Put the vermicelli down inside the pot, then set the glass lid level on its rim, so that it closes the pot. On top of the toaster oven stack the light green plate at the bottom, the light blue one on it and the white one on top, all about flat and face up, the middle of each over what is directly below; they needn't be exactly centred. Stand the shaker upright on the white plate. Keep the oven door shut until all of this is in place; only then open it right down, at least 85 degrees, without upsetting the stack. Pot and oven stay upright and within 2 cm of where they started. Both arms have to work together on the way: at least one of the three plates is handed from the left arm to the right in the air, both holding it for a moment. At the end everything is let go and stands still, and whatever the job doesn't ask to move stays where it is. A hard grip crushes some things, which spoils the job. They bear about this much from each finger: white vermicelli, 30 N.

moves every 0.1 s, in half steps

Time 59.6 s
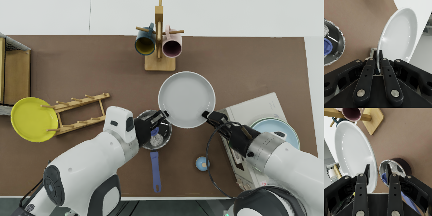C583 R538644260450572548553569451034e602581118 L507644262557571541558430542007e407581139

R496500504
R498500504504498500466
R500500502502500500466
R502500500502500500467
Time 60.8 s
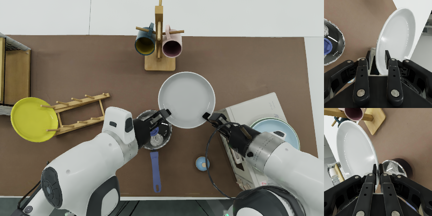C583 R538644260449571549553570453007e602581118 L507642261557571541558430541032e406581137

R530502487 L447456471
R567504470500494500492 L415454466
R603504454500490500492 L391458464
R635502435498486500492 L363474465
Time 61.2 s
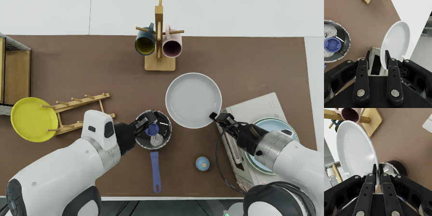C583 R547646260449572547555570454007e604582116 L496635258556572541558431543032e402581129

R648498419498482502492 L347484467
R654496409500478502492 L337494468502506498500
R656498406500476500492 L337496470502506496500
R656502408500474498492 L339496470502506496540
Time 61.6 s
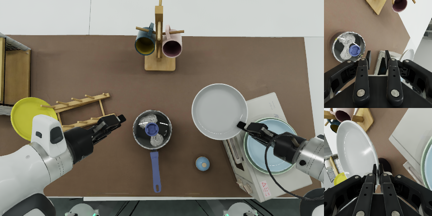C583 R569647252442571541558571460007e609584108 L470632256554573541558432544032e395583117

R654504413498472498492 L343494470504506494540
R652506417498472498492 L347492469504508494540
R650506419498472498492 L349490471504508496540
R650504423498474496492 L359492473504508496531
